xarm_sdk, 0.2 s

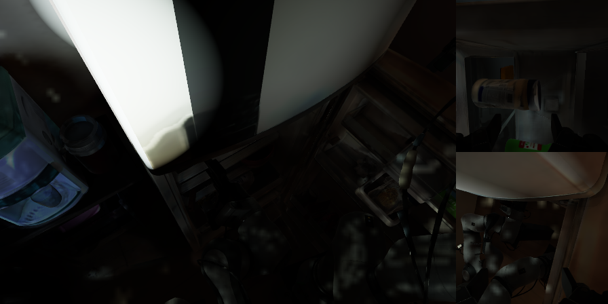R 276 -456 499, -14 64 -75, 42 -65 -63, 89. L 401 -6 145, 96 25 -15, 14 4 99, 66. Camera 16 62 906, 46 -16 -87, -33 -95 0
right.set_servo_cartesian([276.3, -456.1, 498.7, -140.0, -10.4, 24.3])
right.set_gripper_position(849)
left.set_servo_cartesian([401.4, -6.0, 145.3, 98.5, 0.3, 104.8])
left.set_gripper_position(625)

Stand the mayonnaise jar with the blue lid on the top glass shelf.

right.set_servo_cartesian([276.3, -456.1, 498.7, -140.0, -10.3, 24.2])
right.set_gripper_position(850)
left.set_servo_cartesian([403.0, -7.9, 142.4, 98.9, 0.3, 104.8])
